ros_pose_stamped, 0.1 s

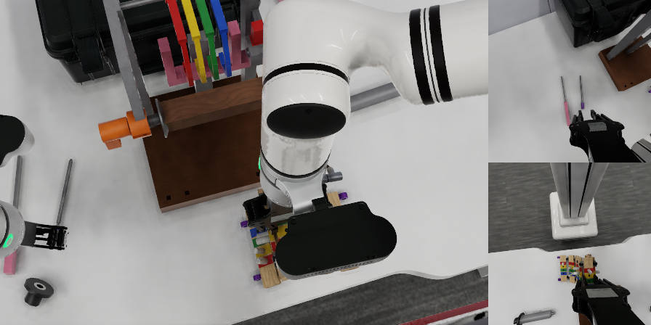R 278 -26 108, -4 -1 -100, 5 100 -1, 23. L 348 251 59, 17 -7 -98, -36 -93 0, 28. Camera 110 69 822, 32 -9 -94, -27 -96 0
right_pose: {position: {x: 0.2776, y: -0.0257, z: 0.1085}, orientation: {x: -0.024, y: -1.000, z: 0.003, w: 0.019}}
right_gripper: {position: 0.0228}
left_pose: {position: {x: 0.3478, y: 0.2511, z: 0.0592}, orientation: {x: 0.979, y: -0.184, z: 0.088, w: 0.019}}
left_gripper: {position: 0.0282}

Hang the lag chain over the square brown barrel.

right_pose: {position: {x: 0.2808, y: -0.0261, z: 0.1413}, orientation: {x: -0.024, y: -1.000, z: 0.002, w: 0.017}}
right_gripper: {position: 0.0088}
left_pose: {position: {x: 0.3478, y: 0.2512, z: 0.0592}, orientation: {x: 0.979, y: -0.184, z: 0.088, w: 0.019}}
left_gripper: {position: 0.0286}
